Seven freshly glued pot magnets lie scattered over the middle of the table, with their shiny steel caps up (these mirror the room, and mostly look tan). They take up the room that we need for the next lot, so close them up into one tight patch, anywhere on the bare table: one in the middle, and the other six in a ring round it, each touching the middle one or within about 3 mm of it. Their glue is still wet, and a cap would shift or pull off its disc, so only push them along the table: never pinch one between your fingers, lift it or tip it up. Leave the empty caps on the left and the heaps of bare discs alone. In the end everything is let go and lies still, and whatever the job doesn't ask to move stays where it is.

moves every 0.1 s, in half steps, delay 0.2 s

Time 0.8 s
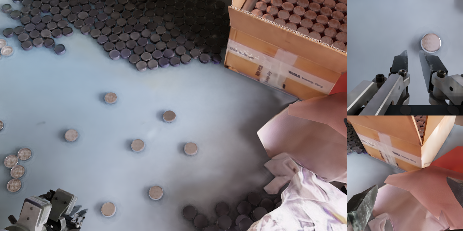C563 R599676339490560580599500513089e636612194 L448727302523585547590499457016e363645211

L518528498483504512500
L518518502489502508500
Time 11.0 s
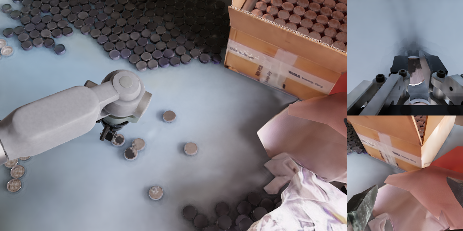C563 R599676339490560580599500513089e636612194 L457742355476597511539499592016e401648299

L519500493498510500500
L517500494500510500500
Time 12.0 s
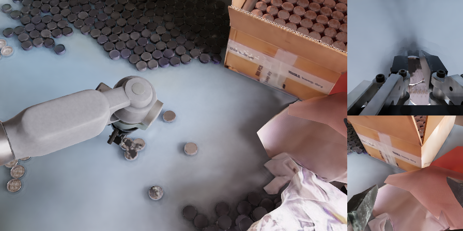C563 R599676339490560580599500513089e636612194 L462742354478597513548500588016e402646301

L481462537503514504500
L482476561505528505500
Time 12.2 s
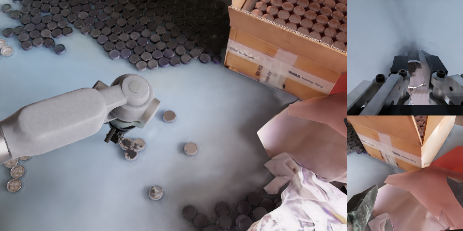C563 R599676339490560580599500513089e636612194 L460738355477597512548500588016e401645301

L488492544503518504500
L484496545503514504500
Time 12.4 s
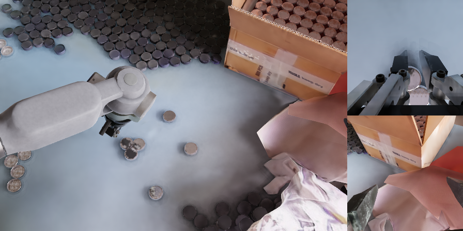C563 R599676339490560580599500513089e636612194 L458735360477596516557499582016e401643301

L484496561503520506500
L477492574505520505500
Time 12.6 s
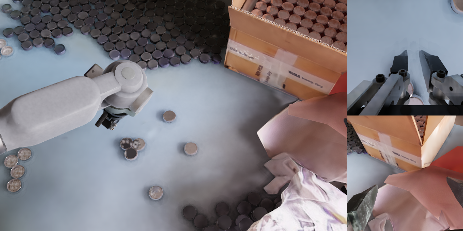C563 R599676339490560580599500513089e636612194 L457735364477596518561500579016e401642301

L484494550503512504500
L482502549503514504500
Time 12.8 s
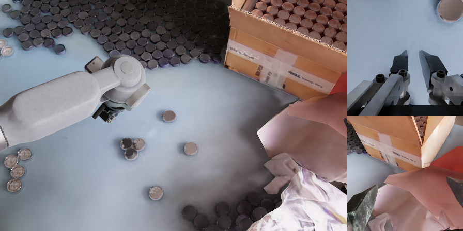C563 R599676339490560580599500513089e636612194 L455734371477595521567500574016e402641302

L486506560504524503500
L481504555505520505500
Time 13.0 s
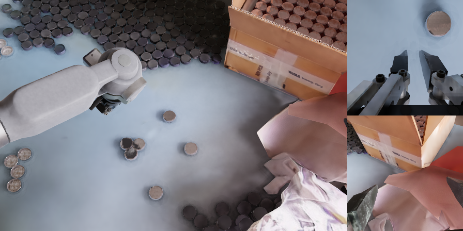C563 R599676339490560580599500513089e636612194 L454735376478595523571500571016e403641303

L482506545505518505500
L489508540504520503500
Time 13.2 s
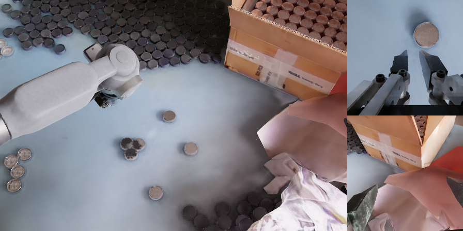C563 R599676339490560580599500513089e636612194 L452735382478594527576500565016e404641303

L486508534503518504500
L489506526503512504500
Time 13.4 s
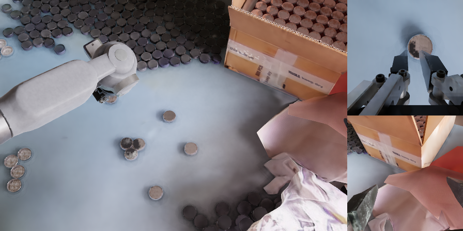C563 R599676339490560580599500513089e636612194 L452736386479593530581499559016e404640304

L493504523502512502500
L496504519502512502500
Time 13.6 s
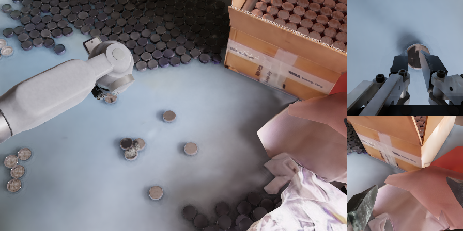C563 R599676339490560580599500513089e636612194 L450736389480593532584500555016e404640304

L492502517502510502500
L494504513502508502500
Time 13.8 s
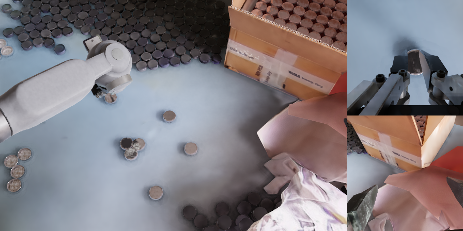C563 R599676339490560580599500513089e636612194 L450737391481592533586499551016e405640304

L491502511502506502500
L493502511500508502500
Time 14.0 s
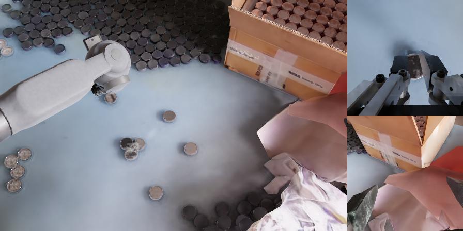C563 R599676339490560580599500513089e636612194 L450737392482592535588499548016e404640304

L493502511500508502500
L493502511502506502500
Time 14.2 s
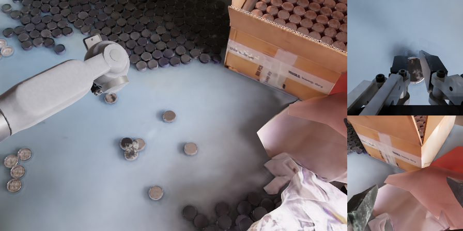C563 R599676339490560580599500513089e636612194 L450738393482592535589500546016e404640304

L497502504
L496502501
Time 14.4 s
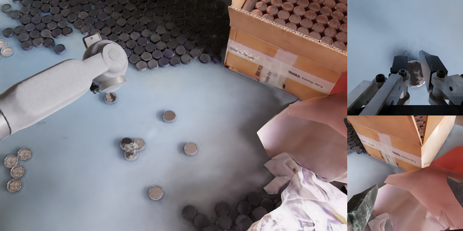C563 R599676339490560580599500513089e636612194 L450738394483591537590500544016e404640304

hold
hold
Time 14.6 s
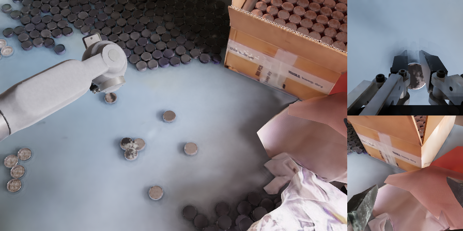C563 R599676339490560580599500513089e636612194 L449738394483591537590500543016e404640304

L500516498
L504530497500502500500
L508526487498502500500
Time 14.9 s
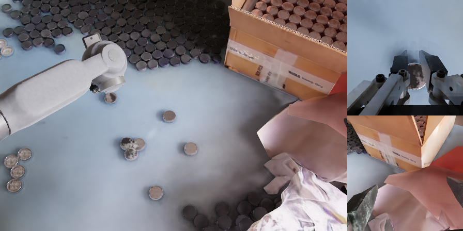C563 R599676339490560580599500513089e636612194 L449738394483591537590499543016e404640304

L514510480496500499500
L524500469494500499500
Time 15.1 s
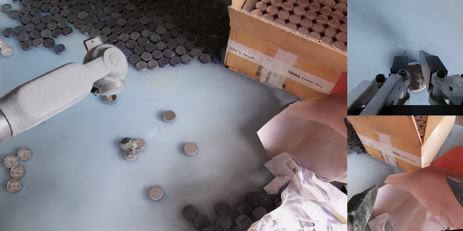C563 R599676339490560580599500513089e636612194 L450742393483591537590500543016e405641304

L531498460494500497500
L538500455493502495500
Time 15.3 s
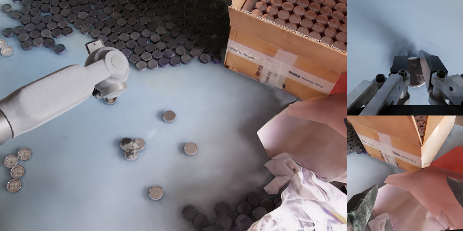C563 R599676339490560580599500513089e636612194 L452742391483592535590500543016e405641303

L536500453494502497500
L536500449492500497500e497514494
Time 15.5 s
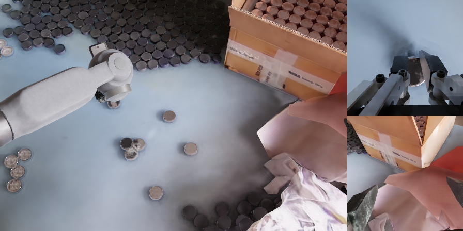C563 R599676339490560580599500513089e636612194 L455741386485593533591500543016e404642303

L538500449492500497500e497516494
L534502451493500495500
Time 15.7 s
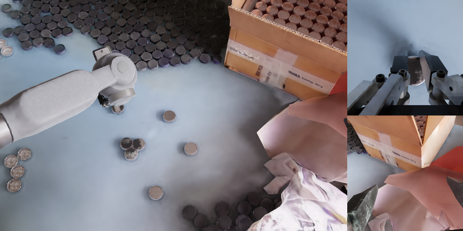C563 R599676339490560580599500513089e636612194 L458741381485594530591500542016e404642303

L530502454493500495500
L524500456494500497500
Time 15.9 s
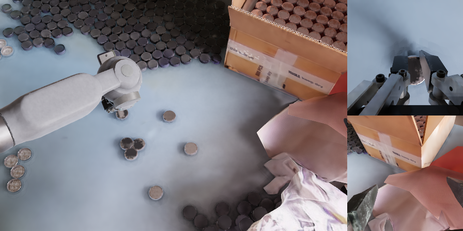C563 R599676339490560580599500513089e636612194 L462742377487595528591500543016e404644302

L523500461494500499500
L520500465
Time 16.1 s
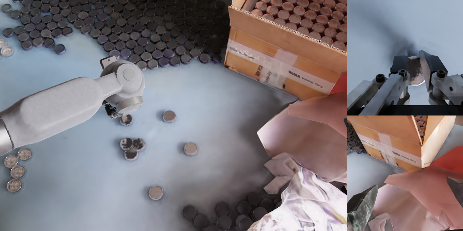C563 R599676339490560580599500513089e636612194 L464742373488596526590500543016e403644302

L520500467496502499500
L518500469
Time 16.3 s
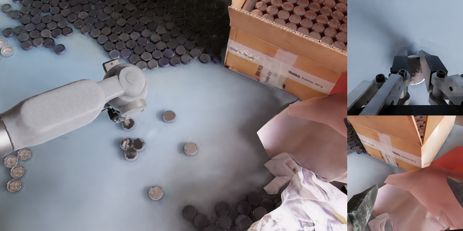C563 R599676339490560580599500513089e636612194 L466742369488596525590500543016e403644302

L513500474
L509500479
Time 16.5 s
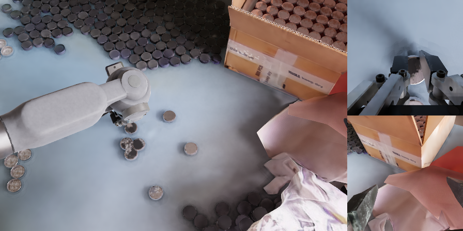C563 R599676339490560580599500513089e636612194 L468742366489596524591500542016e403644302

L508500483
L504502487
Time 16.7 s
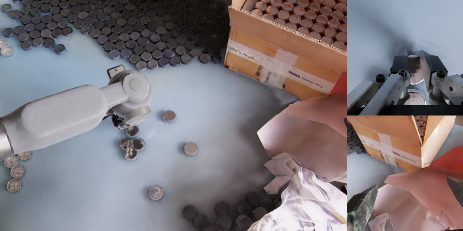C563 R599676339490560580599500513089e636612194 L469742364489597524591500542016e403644302

L503502490
L501502492
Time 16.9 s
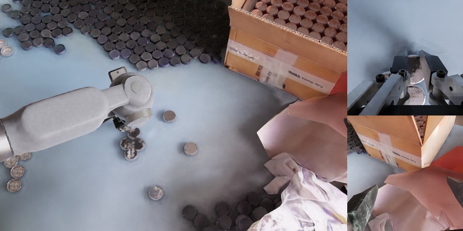C563 R599676339490560580599500513089e636612194 L470741363489597524591500542016e403645302

L499502494
L494500501e499486504
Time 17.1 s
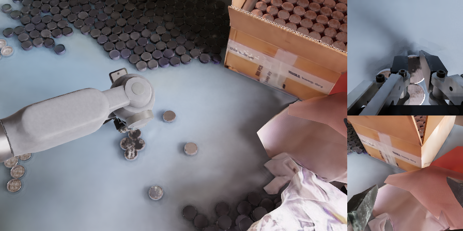C563 R599676339490560580599500513089e636612194 L470742363489597524591500542016e403645301

L493500505e499484504
L490478517
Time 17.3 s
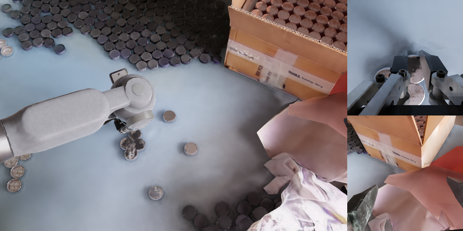C563 R599676339490560580599500513089e636612194 L470742362489597523591500542016e403644302

L489460522
L518462528502514500500
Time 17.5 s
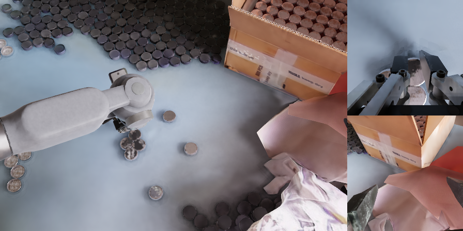C563 R599676339490560580599500513089e636612194 L469741363489597523591500542016e403642302

L552476529504528499500
L545490516502520500500
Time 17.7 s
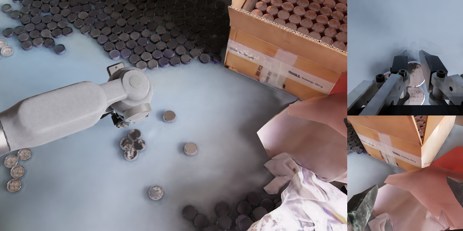C563 R599676339490560580599500513089e636612194 L470736366490597524592500539016e404641303

L541494517502520502500
L552494523504530501500
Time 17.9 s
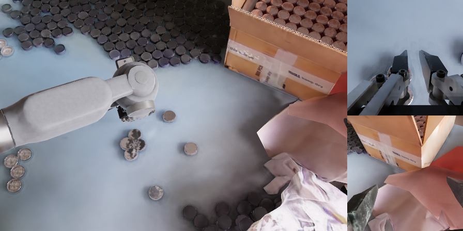C563 R599676339490560580599500513089e636612194 L476735368493596526595499530016e406640304

L547494516502522500500
L534498516502522502500
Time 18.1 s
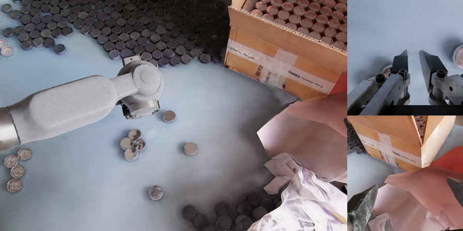C563 R599676339490560580599500513089e636612194 L481735370495596528598499519016e408640306

L541502519504530501500
L551504517504536499500
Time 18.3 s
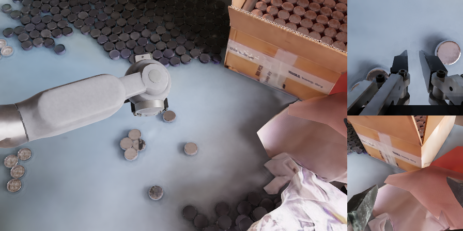C563 R599676339490560580599500513089e636612194 L484735371497596529599500513016e411639307

L541506517502536500500
L532508516504536501500
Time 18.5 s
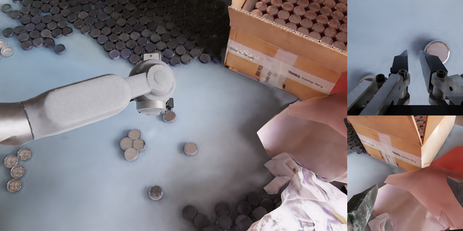C563 R599676339490560580599500513089e636612194 L490735373501595530600499499016e413639308

L530506514504536501500
L525508509502536500500
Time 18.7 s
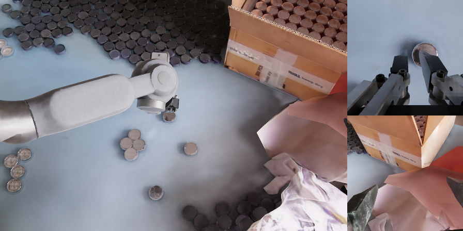C563 R599676339490560580599500513089e636612194 L494736375505595531599499486016e414639309

L519506510504534499500
L507504507502518500500e507466509
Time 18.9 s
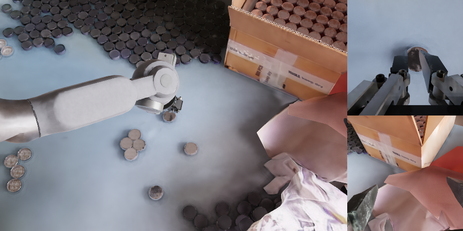C563 R599676339490560580599500513089e636612194 L497736376510595531596499472016e415638309

L507504505502520500500e510456511
L508500511504526501500
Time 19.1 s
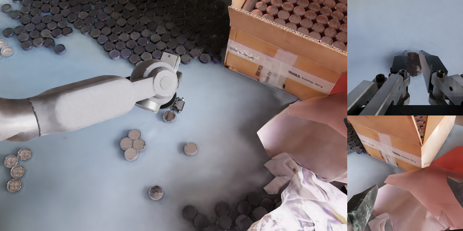C563 R599676339490560580599500513089e636612194 L499737375513594531593498465016e415636310

L503502506502520502500
L506502503502520500500
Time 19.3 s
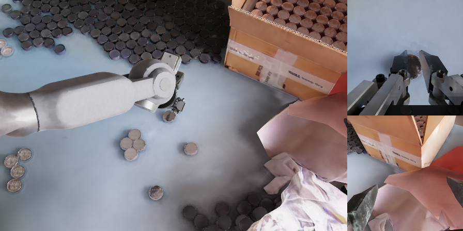C563 R599676339490560580599500513089e636612194 L500737377516594531589499455016e416633310

L509502505502526500500e513460508
L503502506502522500500e517452510
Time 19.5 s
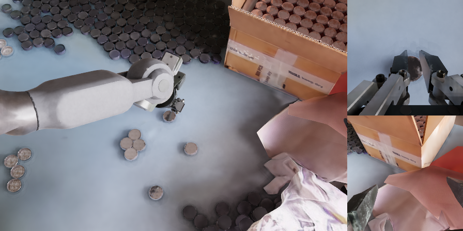C563 R599676339490560580599500513089e636612194 L501737377519593530586499449016e416631310

L500498512504526501500
L503502508504532499500
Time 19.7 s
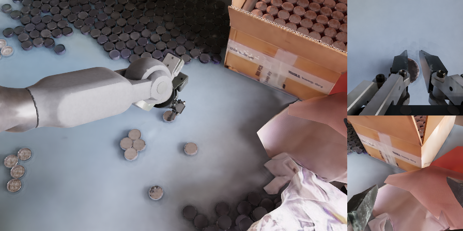C563 R599676339490560580599500513089e636612194 L502738377522593529581499441016e417628311

L501504504502520500500
L496502503e510482503
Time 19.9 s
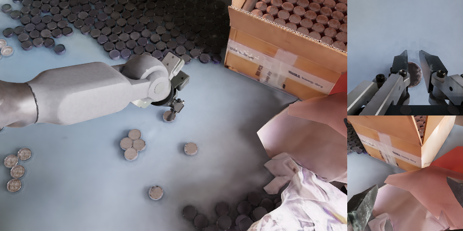C563 R599676339490560580599500513089e636612194 L503738377526593527573499432016e418625311

Le510484503
L498498502
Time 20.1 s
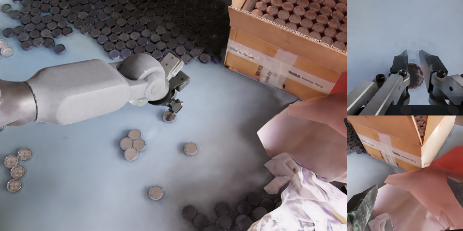C563 R599676339490560580599500513089e636612194 L503738377527593527572499431016e418624312

hold
hold
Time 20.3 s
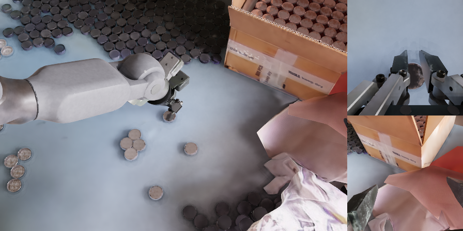C563 R599676339490560580599500513089e636612194 L502738378526593527572500430016e419623312

hold
L500514500498502500500
L498528498498504502500
L487524492
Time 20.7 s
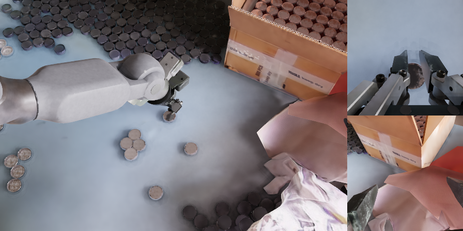C563 R599676339490560580599500513089e636612194 L503739378527593526571499430016e419624312

L480510483498500502500e508466503
L470502474497500504500e504452501
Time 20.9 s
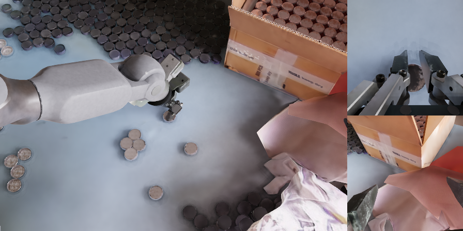C563 R599676339490560580599500513089e636612194 L502741377526593526570500429016e420623312

L462498469495502509500
L461500465495500507500
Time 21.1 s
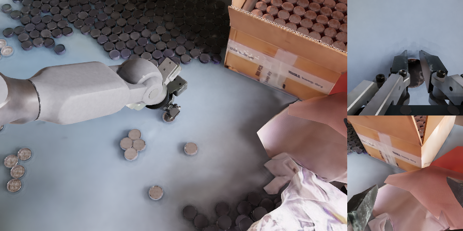C563 R599676339490560580599500513089e636612194 L500742374525594525571499429016e420620312

L461500465495500507500
L465502466495500507500e502458498
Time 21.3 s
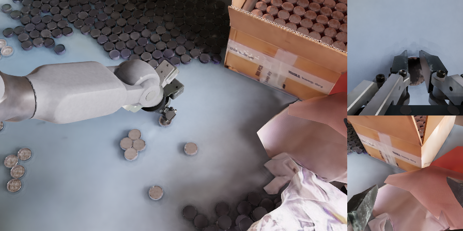C563 R599676339490560580599500513089e636612194 L496741371523595523571500429016e419617311

L470500470495500505500e512452498
L471498476497502506500
